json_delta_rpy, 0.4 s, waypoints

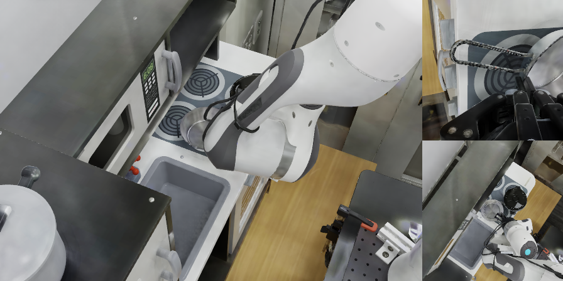R 475 -111 114, 44 -22 -87, 90 12 42, 5. Camera 225 531 1034, 25 -53 -81, -90 -43 0

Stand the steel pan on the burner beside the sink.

{"arm": {"position": {"x": 7.2, "y": -2.6, "z": -15.8}, "rotation": {"roll": -0.9, "pitch": 0.6, "yaw": 0.0}, "grip": 0.29}}
